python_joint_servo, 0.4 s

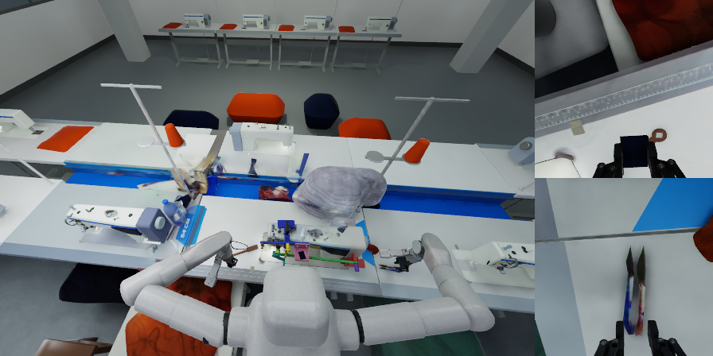R joints -37 101 -1 -72 17 -12 56, 282 -625 70, 0 0 -100, 99 -15 0, 25. L joints -115 71 126 -124 21 -58 -65, 284 267 129, -3 0 -100, 36 93 -1, 25. Camera -42 72 1210, 64 0 -77, -1 -100 -1
right.servo_j([-0.647, 1.769, -0.022, -1.259, 0.299, -0.213, 0.981])
right.gripper.move(0.025)
left.servo_j([-2.015, 1.247, 2.201, -2.156, 0.373, -1.010, -1.126])
left.gripper.move(0.025)

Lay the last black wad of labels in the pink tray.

left.servo_j([-2.052, 1.238, 2.196, -2.156, 0.340, -1.001, -1.146])
left.gripper.move(0.005)
